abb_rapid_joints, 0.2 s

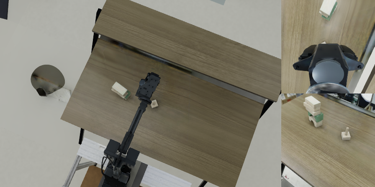R joints -2 12 -8 6 88 -104, 345 6 173, -4 9 -100, 98 20 -3, 51. Camera 125 -51 1330, 17 7 -98, 36 -93 0
MoveAbsJ [-2.1,12.5,-8.4,5.8,88.4,-104.1], vmax, fine, tool0;
g_MoveTo 51.0;

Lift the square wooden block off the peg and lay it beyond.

MoveAbsJ [-9.2,18.1,-11.2,10.9,91.0,-115.9], vmax, fine, tool0;
